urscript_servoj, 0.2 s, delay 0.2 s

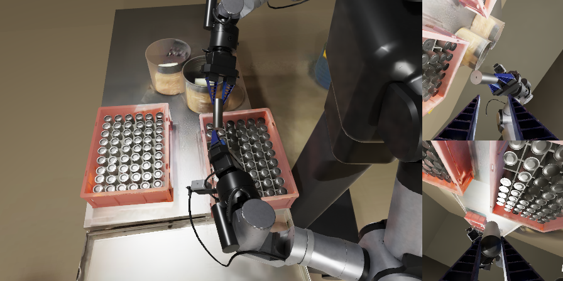R joints -34 -67 39 -103 -117 52 -11, 333 -96 255, 6 76 -65, -89 -25 -38, 30. L joints 3 27 -3 -109 101 61 52, 320 51 269, 36 -91 -21, 50 0 87, 44. Camera 296 468 860, 6 -57 -82, -99 -10 0
servoj([-0.5995, -1.1700, 0.6878, -1.8020, -2.0400, 0.9070, -0.1836]) # right
rq_move(181) # right
servoj([0.0553, 0.4739, -0.0563, -1.9082, 1.7600, 1.0688, 0.9034]) # left
rq_move(146) # left

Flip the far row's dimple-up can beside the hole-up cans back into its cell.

servoj([-0.4655, -1.1070, 0.6024, -1.7196, -2.2160, 0.9293, -0.3402]) # right
rq_move(255) # right
servoj([0.0347, 0.4582, -0.0925, -1.9068, 1.7271, 1.0532, 0.8906]) # left
rq_move(144) # left
